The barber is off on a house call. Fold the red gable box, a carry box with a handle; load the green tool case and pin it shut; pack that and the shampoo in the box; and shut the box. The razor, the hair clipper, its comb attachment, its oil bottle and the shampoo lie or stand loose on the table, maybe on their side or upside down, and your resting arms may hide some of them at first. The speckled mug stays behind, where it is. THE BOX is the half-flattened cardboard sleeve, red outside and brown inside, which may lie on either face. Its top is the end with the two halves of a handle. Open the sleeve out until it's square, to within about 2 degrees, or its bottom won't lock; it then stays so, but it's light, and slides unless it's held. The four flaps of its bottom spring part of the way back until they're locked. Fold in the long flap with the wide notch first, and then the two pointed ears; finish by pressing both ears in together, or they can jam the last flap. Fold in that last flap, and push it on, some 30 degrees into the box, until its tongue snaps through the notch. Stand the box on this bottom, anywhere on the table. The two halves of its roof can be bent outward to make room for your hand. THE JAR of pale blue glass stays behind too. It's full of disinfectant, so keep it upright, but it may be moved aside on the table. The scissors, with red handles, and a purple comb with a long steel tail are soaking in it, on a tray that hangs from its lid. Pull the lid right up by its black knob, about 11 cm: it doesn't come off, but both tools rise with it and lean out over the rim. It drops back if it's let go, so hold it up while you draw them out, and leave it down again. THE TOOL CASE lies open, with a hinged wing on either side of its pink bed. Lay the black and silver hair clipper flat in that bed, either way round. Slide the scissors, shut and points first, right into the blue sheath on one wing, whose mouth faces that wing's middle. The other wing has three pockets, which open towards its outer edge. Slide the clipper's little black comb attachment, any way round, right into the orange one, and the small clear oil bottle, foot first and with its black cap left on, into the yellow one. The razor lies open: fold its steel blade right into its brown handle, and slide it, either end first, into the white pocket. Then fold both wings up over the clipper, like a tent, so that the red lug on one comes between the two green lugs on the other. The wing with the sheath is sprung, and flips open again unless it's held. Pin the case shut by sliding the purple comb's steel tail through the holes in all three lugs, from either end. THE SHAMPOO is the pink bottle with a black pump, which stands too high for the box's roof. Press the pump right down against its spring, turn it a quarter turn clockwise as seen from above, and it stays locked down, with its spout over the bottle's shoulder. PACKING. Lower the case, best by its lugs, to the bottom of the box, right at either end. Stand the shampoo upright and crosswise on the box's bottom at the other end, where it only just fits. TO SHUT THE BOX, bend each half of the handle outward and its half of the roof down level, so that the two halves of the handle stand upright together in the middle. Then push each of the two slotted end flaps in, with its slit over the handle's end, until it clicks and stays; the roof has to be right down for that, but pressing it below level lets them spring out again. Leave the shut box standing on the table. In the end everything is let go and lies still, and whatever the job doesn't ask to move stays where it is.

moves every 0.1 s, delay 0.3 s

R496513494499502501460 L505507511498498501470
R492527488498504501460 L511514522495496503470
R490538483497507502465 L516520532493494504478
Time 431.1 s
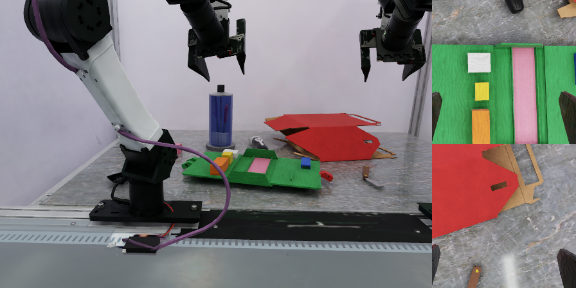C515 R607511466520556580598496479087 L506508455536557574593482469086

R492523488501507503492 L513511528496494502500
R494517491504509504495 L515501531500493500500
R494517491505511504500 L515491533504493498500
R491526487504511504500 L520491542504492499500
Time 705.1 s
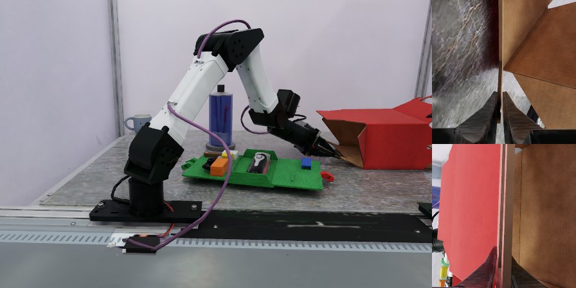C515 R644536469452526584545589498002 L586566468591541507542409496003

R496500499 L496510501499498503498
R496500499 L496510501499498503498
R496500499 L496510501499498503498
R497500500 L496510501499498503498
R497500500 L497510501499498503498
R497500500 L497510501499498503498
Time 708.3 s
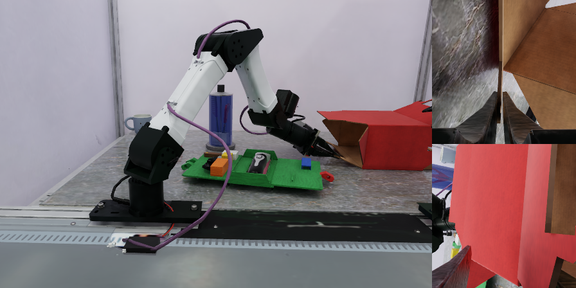C515 R637535458450522584542591501041 L586567468591541507542409496003

R504487486484514495500 L500503501
R501483495478511494500 L500503501
R502478499474511492500 L500503501
R498473503472509490500 L500503501
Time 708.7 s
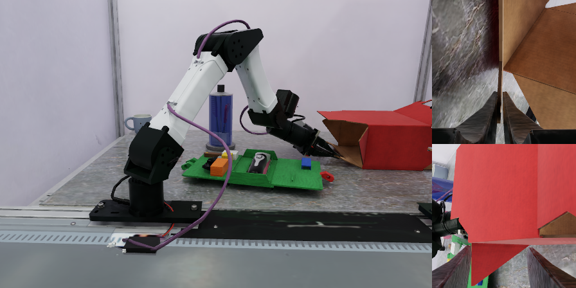C515 R636530451461526588547588495041 L586567468591541507542409496003

R496474502470510489500 L500503501
R493489512469511490500 L500503501
R491502522468513491500 L500503501
R498512520474514494500 L500503501
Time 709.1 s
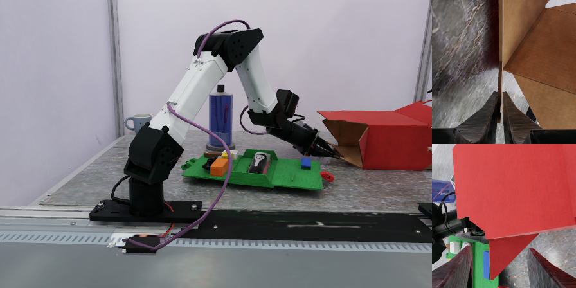C515 R632518453465544583554581479041 L586567468591541507542409497003

R503516527476516493500 L500503501
R505514532479517491500 L500503501
R507507533484515490500 L500503501
R502505538485513490460 L500503501
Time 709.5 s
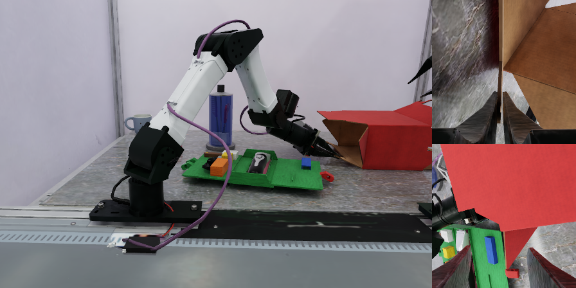C515 R624518457467564569558571461041 L586567468591541507542409496003

R503507538484514489460 L500503501
R505505535487514490475 L500503501
R500507537486512489500 L500503501
R500508537485513489500 L500503501
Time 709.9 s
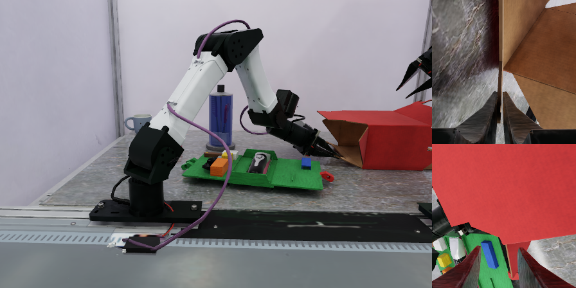C515 R620520465472575560560562450013 L586567468591541507542409497003

R502505534487512489500 L500503501
R500512533486512488500 L500503501
R502518526484512488500 L500503501
R503519526484512487500 L500503501
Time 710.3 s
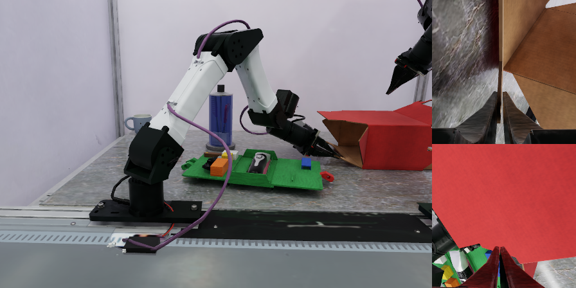C515 R615521478478585548563550440000 L586567468591542507542409497003

R507516520489511489500 L500503501
R509517513490510489500 L500503501
R511514509492510490500 L500503501
R510512513493509490500 L500503501
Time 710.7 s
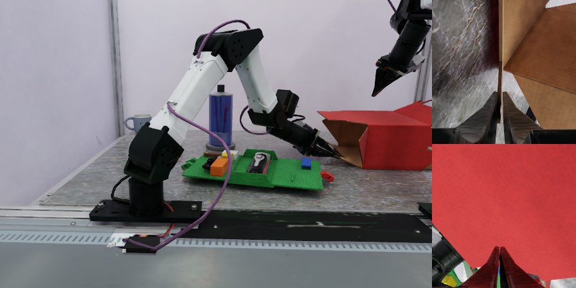C515 R611525484483591538563539433000 L586567468591542507542409497003

R508514514493508490500 L500503501
R509514512494508490500 L500503501
R510512512495508491500 L500503501
R510511511495508491500 L500503501
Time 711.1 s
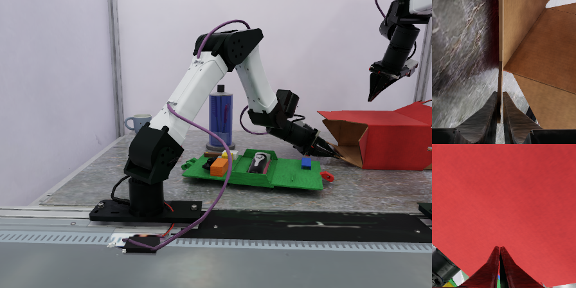C515 R610529486487595529563530428000 L586567468591542507542409497003

R510510512496507491500 L500503501
R510510512496507491500 L500503501
R511509509497506491500 L500503501
R512506508498506492500 L500503501
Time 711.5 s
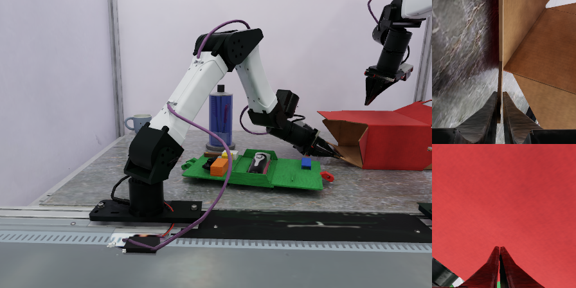C515 R609532487489596524562526426000 L586567468591542507542409497003

R513505507499506492500 L500503501
R513504508500506492500 L500503501
R513504509500506492500 L500503501
R513504509500506492500 L500503501
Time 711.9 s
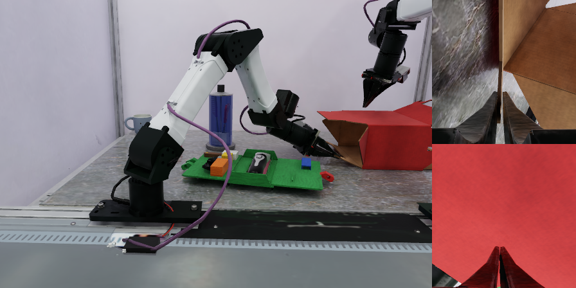C515 R608533487490597521563523426000 L586567468591542507542409497003

R511504508500505493500 L500503501
R509504504500504494500 L500503501
R507502501500503496500 L500503501
R504500500 L500503501
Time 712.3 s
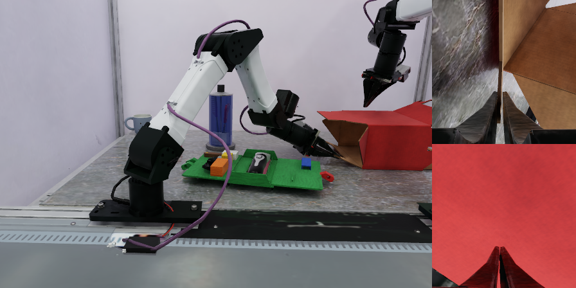C515 R610534489494597522561521424000 L586567468591542507542409497003

L500503501
L500503501
L500503501
L500503501
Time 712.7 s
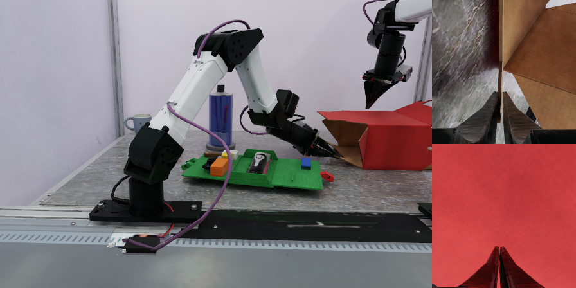C515 R612534489498598521560518422000 L586567468591542507542409497003

R500504500 L500503501
R501508500 L500503501
R502512500 L500503501
R503515500 L500503501
R502511500 L500503501
R503509500 L500503501
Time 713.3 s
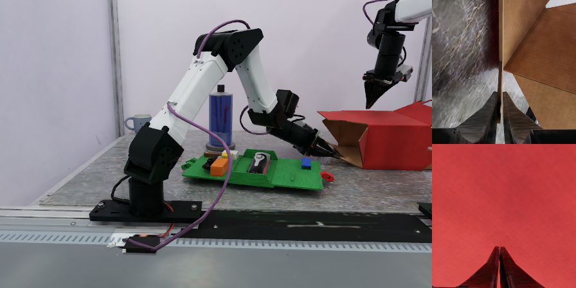C515 R612535489499598521560518422000 L586567468591542507542409497003

R503508500500499500500 L500503501
R504508499 L500503501
R504508498500499499500 L500503501
R505510497499499499500 L500503501
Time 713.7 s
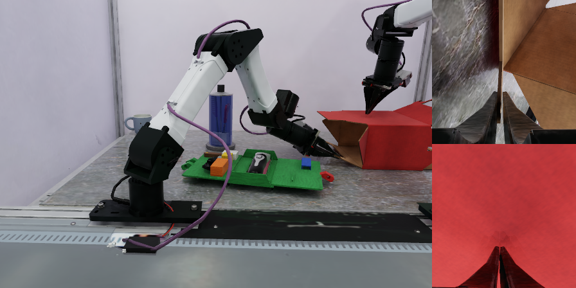C515 R612539489499598520560517421000 L586567468591542507542409497003

R505512496 L500503501
R505510497 L500503501
R505510497 L500503501
R505510497 L500503501
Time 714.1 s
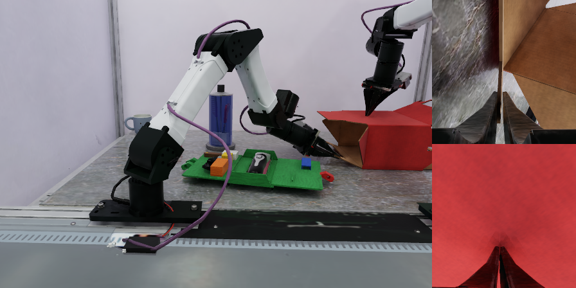C515 R612540489499598520560517421000 L586567468591542507542409497003

R505510497 L500503501
R505510497 L500503501
R505510496 L500503501
R505510496 L500503501
R505510496 L500503501
R505510497 L500503501
R505510496 L500503501
R505510496 L500501500500499501498
R505510496 L500498500500500500498
R505510496
R505510496
R505510496 L500499500500500500520
R505510496 L500499500500500500520
R505510497 L501497500500501499517
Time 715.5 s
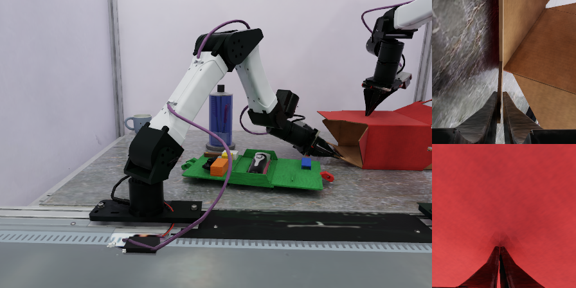C515 R612540489499598520560517422000 L586567468591542507542409497003

R505510496 L507486499503503495500
R505510496 L507486498503503495500
R505510496 L507486498504503495500
R504510497497499499500 L500483498504503495500
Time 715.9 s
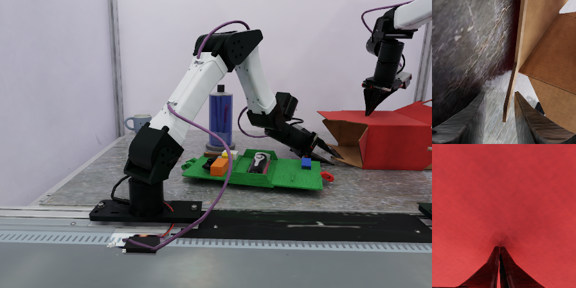C515 R612540489499598520560517422000 L584570469589546508546411501020

R504510496497499499500 L493480497503503495500
R504510496497499499500 L487477496503503495500
R504510496497499499500 L483474495503504496500
R504510496497499499500 L484464503504503492500
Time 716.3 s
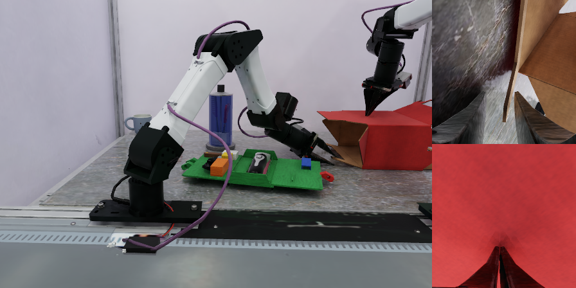C515 R612540489499598521560518422000 L583570469589546508546411501020

R504510496497499499500 L486455510505503487500
R504510496497499499500 L492447519506502482479
R504510496497499499500 L498439525508501478479
R504510496497499499500 L511432531510501474487
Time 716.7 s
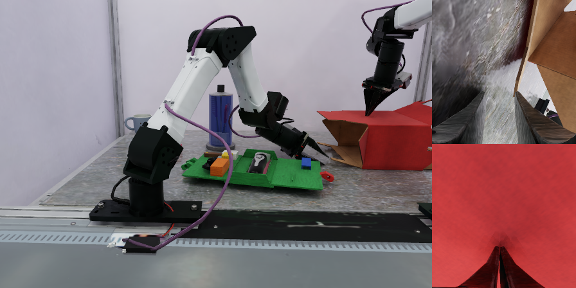C515 R612540489499598521560518422000 L576570470588547510547412504020

R505510496497499499500 L519433521512505474500
R505510497497499499500 L526433522512506473500
R504510497497499499500 L528432527513506471500
R503510496497499499500 L527434522514507474500
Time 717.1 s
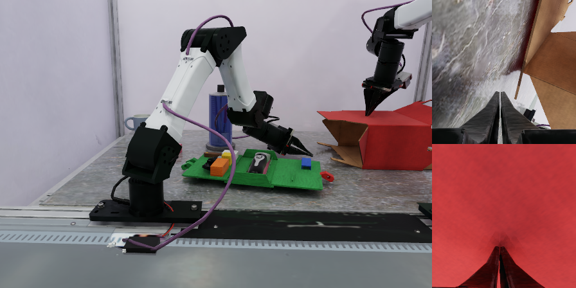C515 R612540489499598521560518422000 L569567480589543518541410512000

R503510496497499499500 L526430526515506472500
R503510496497499499500 L531427521514506475500
R503510496497499499500 L531429515515507477500
R503510496497499499500 L536429510515508480500
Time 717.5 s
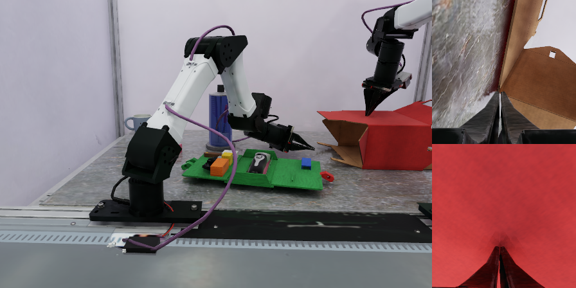C515 R612540489499598521560518422000 L573566486592534521532406514000

R503510496497499499500 L530427503514508483500
R503510496497499499500 L527431500514509484500
R503510496497499499500 L523431493513509486500
R503510496497499499500 L521429490513509487500
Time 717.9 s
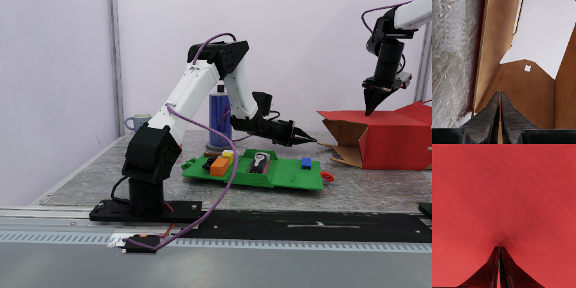C515 R612540489499598521560518422000 L577561493593526525523404514000

R503510496497499499500 L520430490513509487500
R503510496497499499500 L520429491514510487500
R503510496497499499500 L520428492515510486500
R503510496497499499500 L520427492515510486500
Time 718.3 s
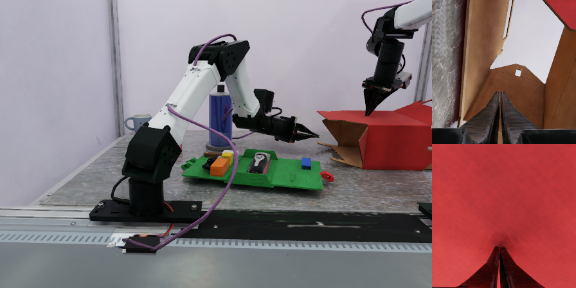C515 R612540489499598521560518422000 L578559495594525525522404515000

R503510496497499499500 L519428491515510486500
R503510496497499499500 L519430490515510486500
R503510496497499499500 L518426490515509487500
R503510496497499499500 L516427490514508489500
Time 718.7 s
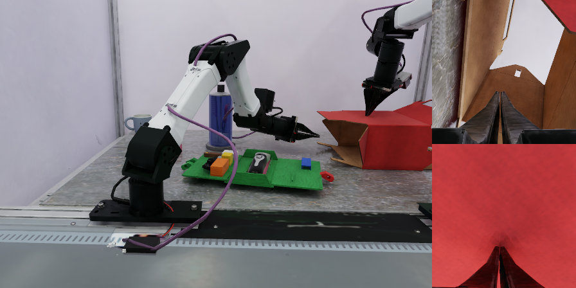C515 R612540489499598521560518422000 L579558495594525525521403515000

R503510496497499499500 L512435494511506491500
R503510496497499499500 L511450496508504494500
R503510496497499499500 L511465497504503496500
R503510496497499499500 L514472495502502497500
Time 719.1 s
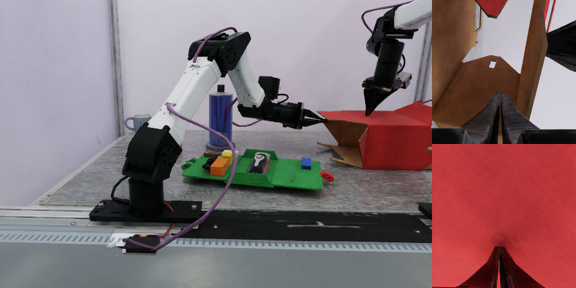C515 R612540489499598521560518422000 L584541493597515521514401505000

R503510496497499499500 L517471495502502497500
R503510496497499499500 L503480499503501497500
R503510496497499499500 L489489503504501497500
R503510496497499499500 L480501511504501497500
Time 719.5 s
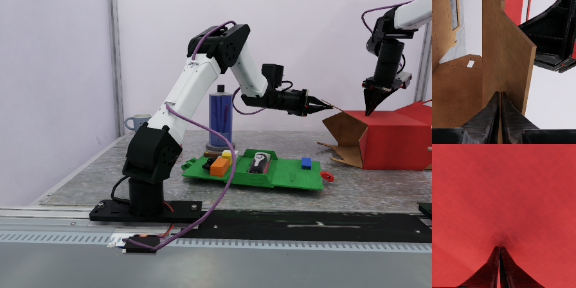C515 R612540489499598521560518422000 L588535493597514519513401505000

R503510496497499499500 L478509515504501498500
R503510496497499499500 L479516523504501498500
R503510496497499499500 L485523526504501498500
R503510496497499499500 L493523519504502498500
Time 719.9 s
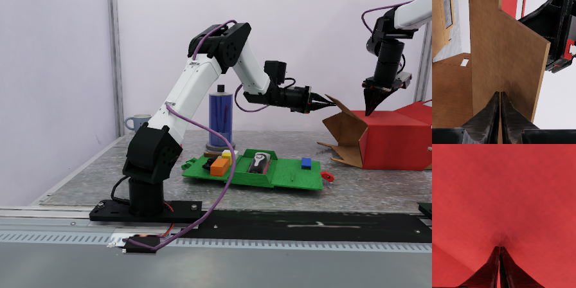C515 R612540489499598521560518422000 L587534494597513519512401505000

R503510496497499499500 L501529516503503499500
R503510496497499499500 L504529514503503499500
R503510496497499499500 L505524517504502499500
R503510496497499499500 L506523513503502499500
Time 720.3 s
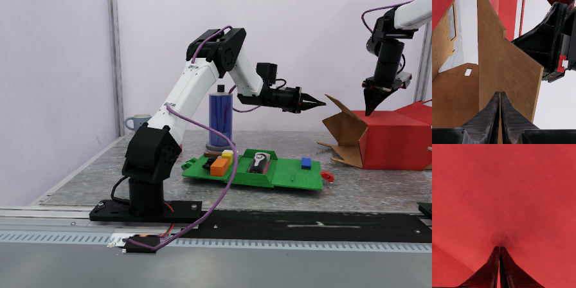C515 R612540489499598521560518422000 L584535501597512521511401504000

R503510496497499499500 L506522510
R503510496497499499500 L506521507
R503510496497499499500 L505521507
R503510496497499499500 L505522506
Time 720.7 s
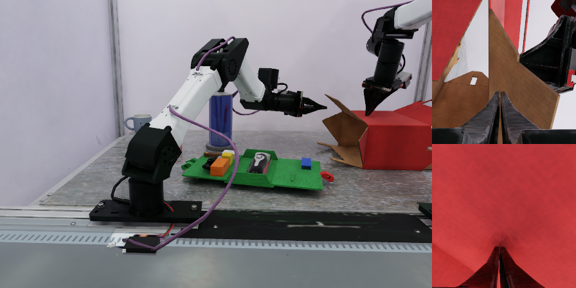C515 R612540489499598521560518422000 L586538505597510520510400502000

R503510496497499499500 L507523505
R503510496497499499500 L507524504
R503510496497499499500 L506524502
R503510496497499499500 L504523500
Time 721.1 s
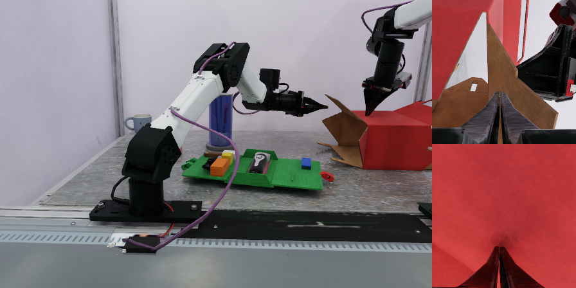C515 R612540489499598521560518422000 L588538508597509520509400501000

R503510496497499499500 L502522500
R503510496497499499500 L501520500
R503510496497499499500 L501520500
R503510496497499499500 L501520500
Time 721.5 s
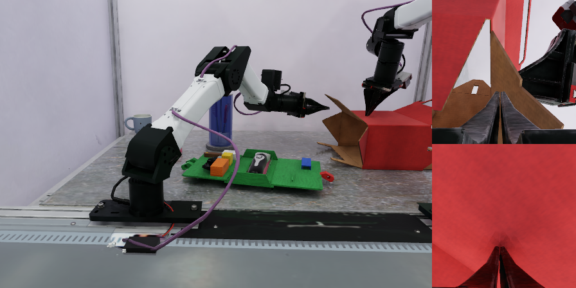C515 R612540489499598521560518422000 L589539508598509520509400501000

R503510496497499499500 L501518500
R503510496497499499500 L500512500
R503510496497499499500
R503510496497499499500 L500493500504501499500
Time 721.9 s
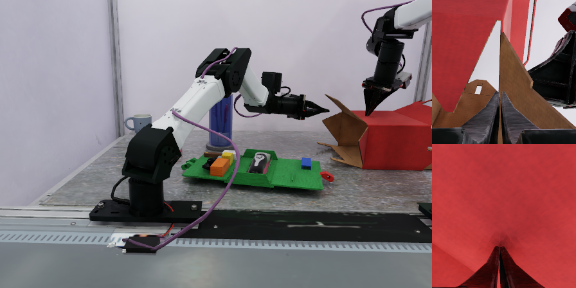C515 R612540489499598521560518422000 L589544508597511520511401504000

R503510496497499499500 L500492499503501499500
R503510496497499499500 L500493500
R503510496497499499500 L500494499
R503510496497499499500 L500495500
